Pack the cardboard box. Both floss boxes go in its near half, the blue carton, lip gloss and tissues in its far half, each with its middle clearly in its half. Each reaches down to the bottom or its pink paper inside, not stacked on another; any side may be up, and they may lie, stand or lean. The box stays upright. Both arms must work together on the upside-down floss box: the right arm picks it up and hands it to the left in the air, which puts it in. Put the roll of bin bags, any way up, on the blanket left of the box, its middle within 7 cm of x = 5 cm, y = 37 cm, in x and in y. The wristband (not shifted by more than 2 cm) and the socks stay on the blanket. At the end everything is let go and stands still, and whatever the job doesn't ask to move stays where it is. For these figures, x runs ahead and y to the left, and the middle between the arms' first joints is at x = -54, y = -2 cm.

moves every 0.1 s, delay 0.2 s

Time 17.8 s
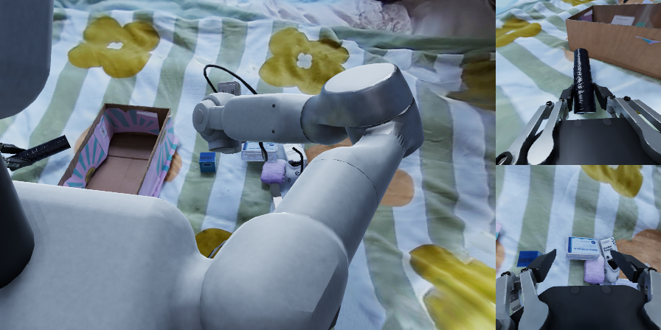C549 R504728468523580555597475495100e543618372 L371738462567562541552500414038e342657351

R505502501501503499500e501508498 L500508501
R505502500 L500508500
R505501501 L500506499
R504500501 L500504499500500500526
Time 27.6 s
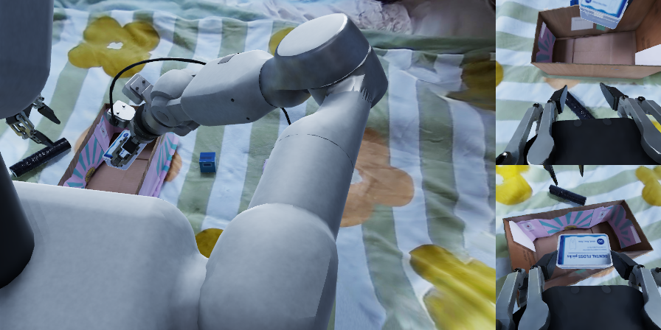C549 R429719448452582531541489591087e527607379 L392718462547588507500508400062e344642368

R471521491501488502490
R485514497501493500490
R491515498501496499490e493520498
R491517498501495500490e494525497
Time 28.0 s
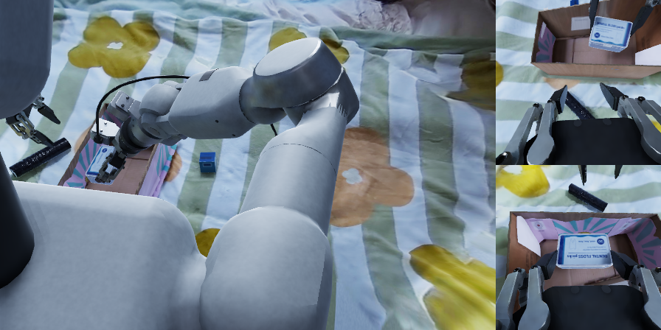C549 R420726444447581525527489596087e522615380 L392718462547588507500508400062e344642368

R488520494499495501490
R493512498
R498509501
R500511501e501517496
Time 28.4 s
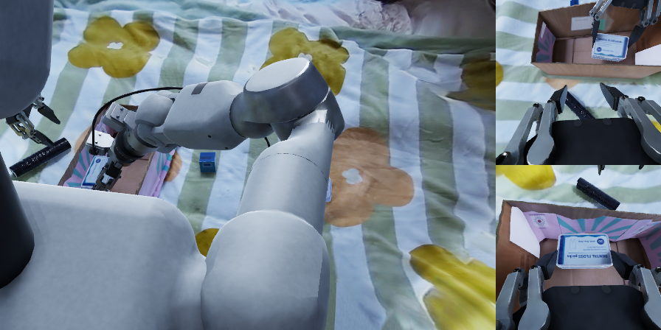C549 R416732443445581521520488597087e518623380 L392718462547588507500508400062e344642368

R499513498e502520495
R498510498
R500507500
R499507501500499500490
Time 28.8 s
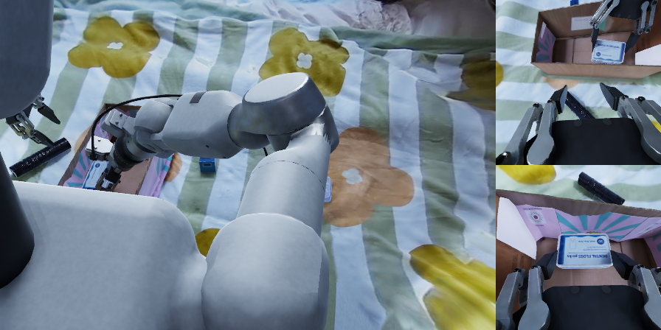C549 R415736443445581521520488597087e517628379 L392718462547588507500508400062e344642368

R497508499e499513496
R499507499e501514495
R500504499500500501514
R501502501500500500514
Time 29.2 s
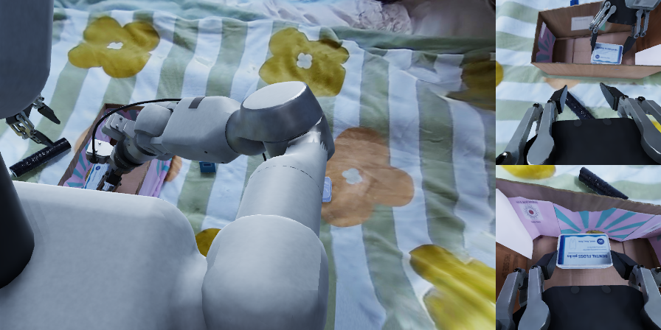C549 R415739443445581521519487597087e517630378 L392718462547588507500508400062e344642368

R501501501500500500512
hold
hold
hold
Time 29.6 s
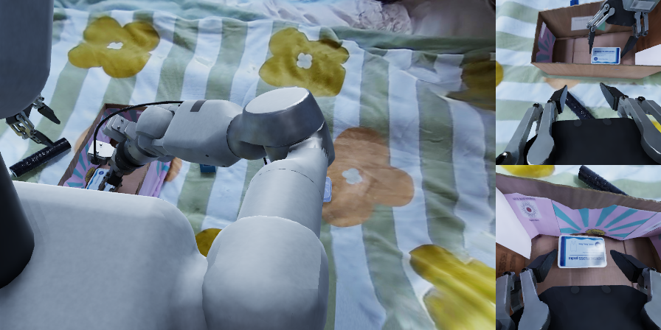C549 R415739443445581521519487597099e517632377 L392718462547588507500508400062e344642368

hold
R504490498 L507496500
R509479497 L515492501
R517470501500502500500 L522490501500501500507
R520468502500503500500e532488495 L526489501500501500507
R517474500e527494494 L522491501501501500505e499491505
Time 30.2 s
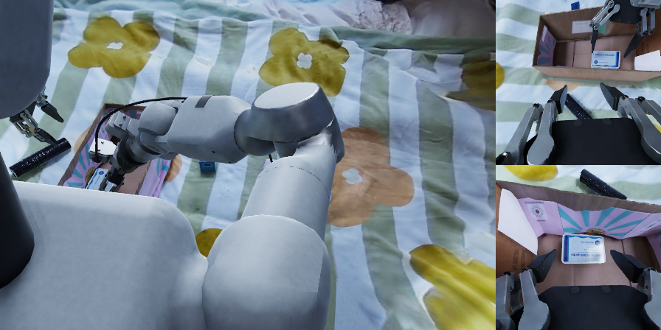C549 R419733442445581521520488597100e523629377 L397716462546588507500508400064e344641368

R516475499500503501500 L522493501e499491505
R520474500500504500500 L520497501
R521475503500504500500 L522497501
R522476503500503500500 L526498502500500499508
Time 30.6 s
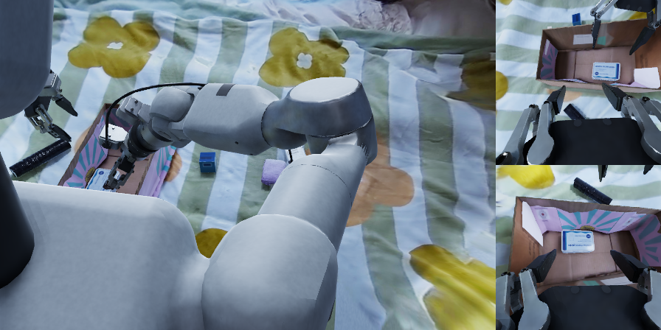C549 R426725442447581523524488596100e532625375 L405713462546588507500508400068e345640370

R526477502499504499500 L529499503500500500508
R519483502500503499500 L522499501500500500506e505495507
R518486503501503500500 L524498501e504494508
R523489501500503500500 L525500502
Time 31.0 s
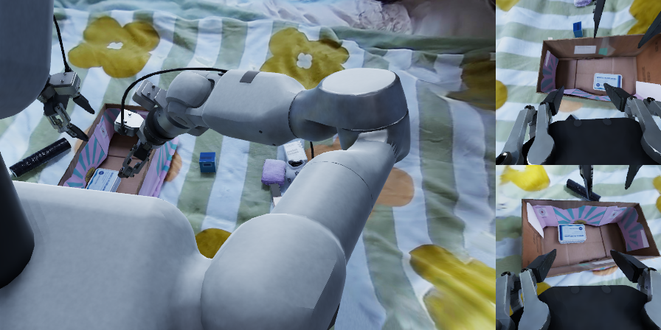C549 R436715444449582526529488595100e542619372 L417712462547588507500508400076e349641373

R532492504499504499500e519486492 L535500502500501500508
R531494504499504499500e517486492 L536500502500501500508
R531499503500504499500 L534500503501500500506
R532503502500504500500 L533500502
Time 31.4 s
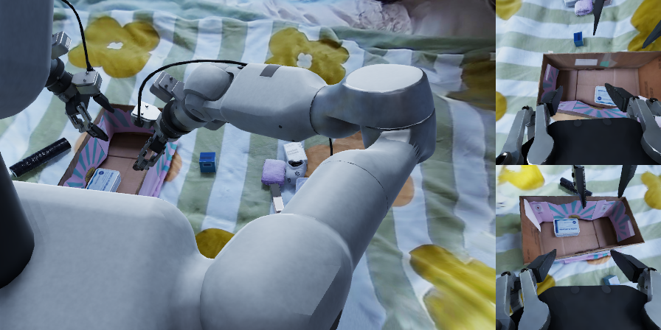C549 R445713444450582527533489594100e548616369 L426712463547588507500507400080e352640376

R530506502500504500500 L534500501500501499507
R530508502499504499500 L535500502500501499507
R529511502499503499500 L533504504500500500505
R529512502500503499500 L532507503e519500510
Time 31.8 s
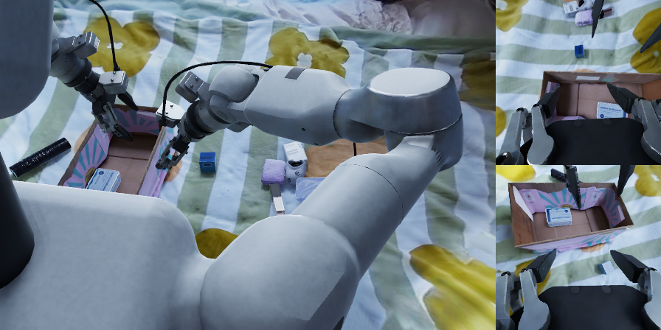C549 R459714445452583530539490591100e555615365 L442712463547588507499508400089e360642380

R531514503500504499500 L531512502500500500511e520501509
R530515503499504499500 L529515502500500501511
R531514503499504499500 L528518502500499500508
R531513503500504499500 L528518502
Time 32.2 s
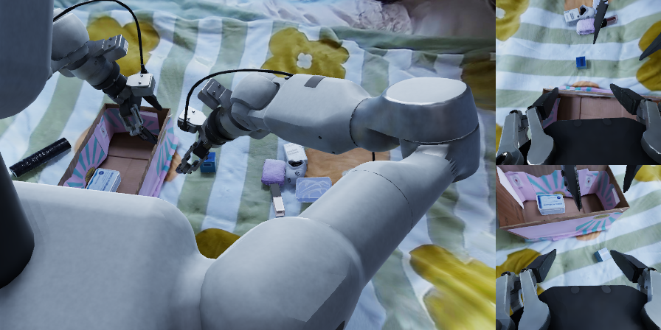C549 R468718446454583531542490590100e558615361 L453716464547588507499508400096e367643383

R530508503500504500500 L525519501
R526504502 L521517500
R522501503500502499500 L516514501
R518497502 L512512501
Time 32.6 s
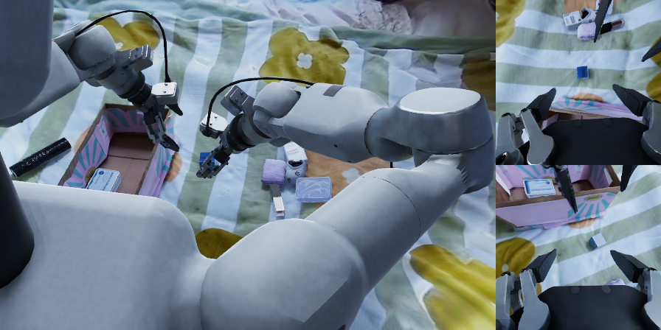C549 R480722447455583533547490588100e562616358 L466722464547588507500508400100e377645385

R513494502 L510510500
R512493502 L508508500
R509495501 L506507500
R508495501 L505507500
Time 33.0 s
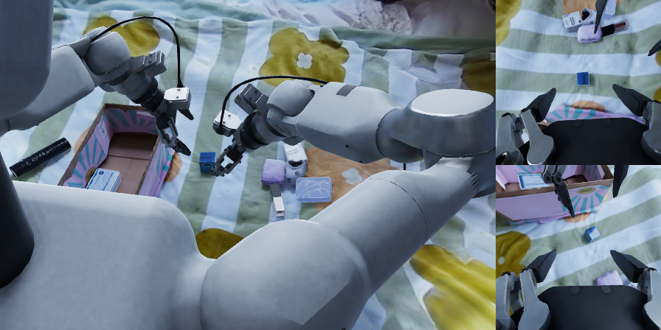C549 R486721447457584533548490587100e564615356 L471725465547588507500508400100e382646386

R507495501 L505506500
R508495501 L505506500
R508496501 L505506500
R505498501 L503505500
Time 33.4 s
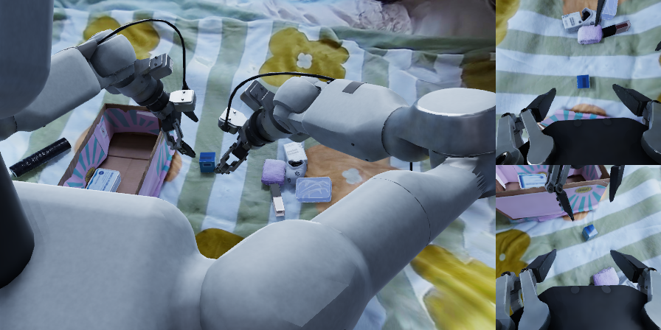C549 R488719447457584533548490587100e565614355 L473727465547588507500508400100e384647386

R503499501 L501503500
L499502500
L499502500
R502499501 L499502500
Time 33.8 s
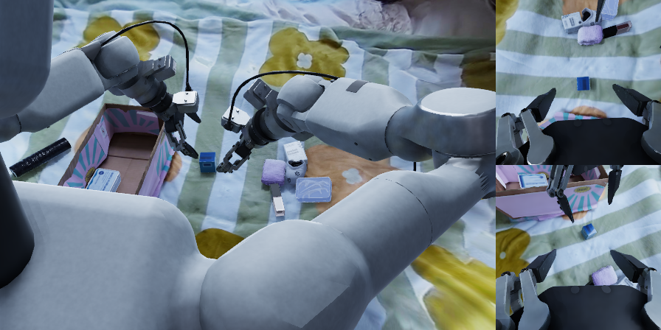C549 R489719447457584533548490587100e566613354 L474727465547588507500508400100e385647386

R502499501 L499502500
hold
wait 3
L501503500500500502490
L502507500501500503490
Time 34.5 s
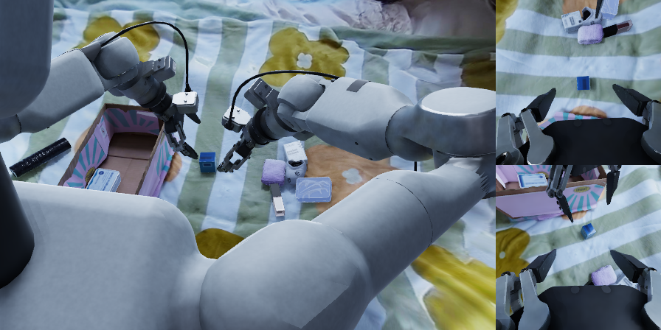C549 R490718448457584533548490587100e566613354 L474728465547588507500508400100e386647386

L505511501503500505470
L505515501503499506475
L508521499502500504483
L507526499
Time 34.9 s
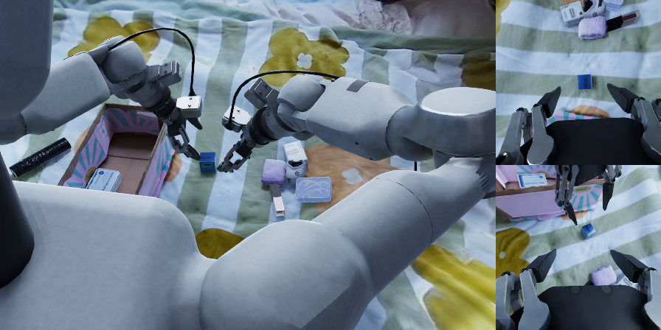C549 R490718448457584533548490587100e566613354 L475732465541590511500512401072e389648386

L504524500
L502519500
L502513501
L501511500
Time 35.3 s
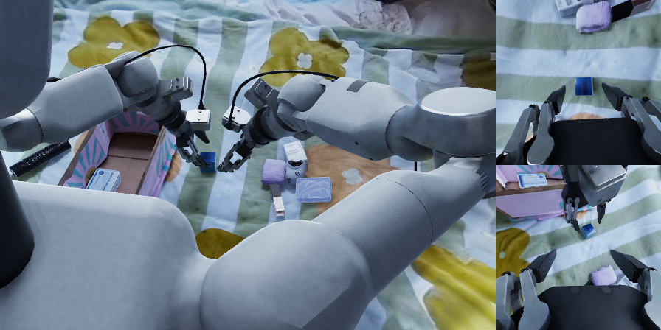C549 R490718448457584533548490587100e566613354 L477741465540591511500512401068e394649385

L500506500500500501462
L500503500500500501462
L501501500500500500473
L501500501500500500492
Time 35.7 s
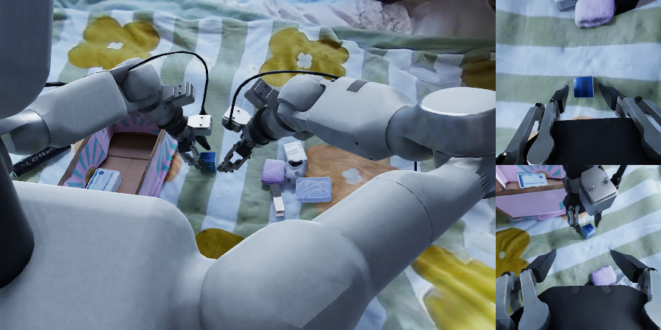C549 R490718448457584533548490587100e566613354 L477744465539591511499512401039e397650385

L501498501500500500486e499495503
L500498501500499500486
L499490501500500500486
L499481501
